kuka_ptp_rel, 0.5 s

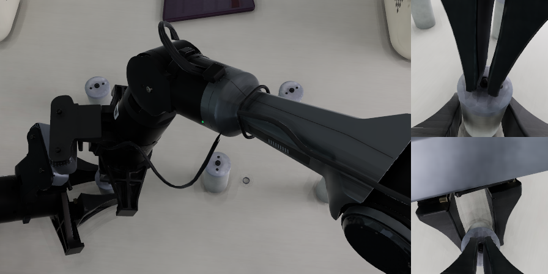R joints 48 122 -92 22 52 -59, 270 97 83, -4 37 -93, 100 10 0, 8. L joints -5 118 -26 66 -61 -2, 268 103 35, 31 -83 -47, -94 -35 1, 35. Camera -2 -6 701, 46 -3 -89, -1 -100 3

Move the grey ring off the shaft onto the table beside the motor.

R: PTP_REL {A1 -0.11, A2 0.23, A3 -0.25, A4 -0.18, A5 0.03, A6 0.01}
R: GRIP(25.4)
L: PTP_REL {A1 -0.02, A2 0.00, A3 0.06, A4 0.13, A5 -0.14, A6 0.01}
L: GRIP(25.8)
